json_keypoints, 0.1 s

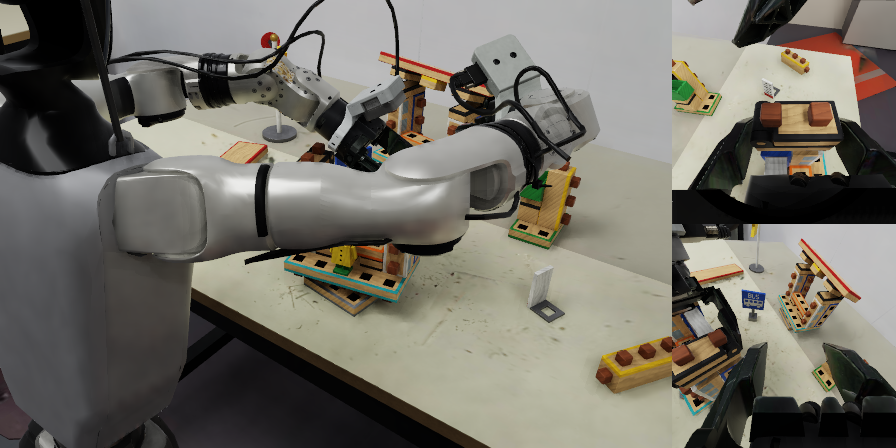R 390 -213 233, 56 69 -45, 83 -51 23, 50. L 324 -160 176, 18 -85 -49, -98 -21 0, 63. Camera -253 -467 541, 67 49 -55, 59 -81 0
{"right": {"points": [322.9, -295.8, 287.0, 361.2, -194.6, 224.4, 418.7, -230.4, 240.6]}, "left": {"points": [302.4, -57.5, 234.7, 283.5, -168.4, 175.6, 365.0, -151.0, 175.8]}}

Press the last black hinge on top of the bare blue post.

{"right": {"points": [323.1, -295.8, 286.8, 361.0, -194.3, 224.3, 419.1, -230.4, 240.6]}, "left": {"points": [301.5, -59.3, 234.3, 302.3, -165.7, 174.8, 344.3, -156.9, 175.2]}}
